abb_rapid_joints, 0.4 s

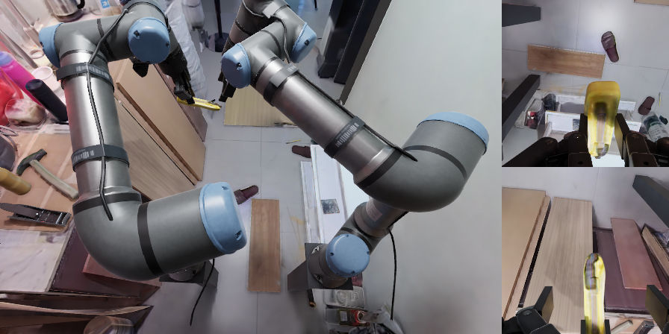R joints -42 -95 -75 -84 107 132, 432 136 302, -6 39 -92, -99 -14 0, 84. L joints -69 -78 -87 -108 80 -78, 419 233 283, 2 -18 -98, 99 14 0, 26. Camera -148 29 839, 50 1 -87, 4 -100 1
T_ROB_R: MoveAbsJ [-41.9,-94.9,-75.4,-84.0,107.5,131.9], vmax, fine, tool0;
T_ROB_R: g_MoveTo 83.6;
T_ROB_L: MoveAbsJ [-69.4,-77.9,-86.9,-107.7,80.2,-77.9], vmax, fine, tool0;
T_ROB_L: g_MoveTo 26.2;

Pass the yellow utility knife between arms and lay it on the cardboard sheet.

T_ROB_R: g_MoveTo 83.8;
T_ROB_L: MoveAbsJ [-59.9,-80.8,-90.2,-98.5,76.9,-84.5], vmax, fine, tool0;
T_ROB_L: g_MoveTo 0.0;
